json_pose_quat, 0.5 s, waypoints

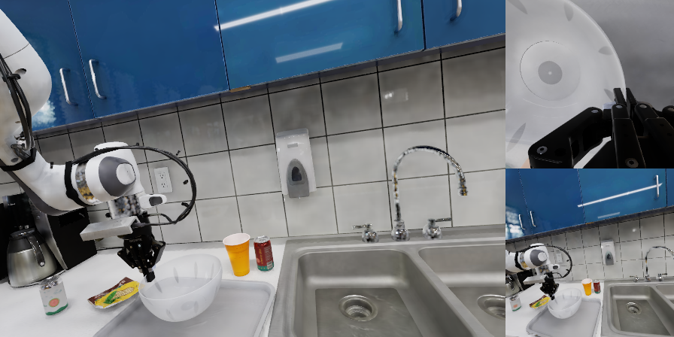R 453 64 128, 0 -8 -100, 1 100 -8, 6. Camera -64 -371 430, 97 23 -11, 21 -97 -15
{"arm": {"position": [0.453, 0.064, 0.128], "rotation": [0.001, -0.003, -0.999, 0.042], "gripper": 0.006}}

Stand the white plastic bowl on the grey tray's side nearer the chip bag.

{"arm": {"position": [0.476, 0.134, 0.124], "rotation": [-0.001, -0.001, -0.999, 0.045], "gripper": 0.000}}
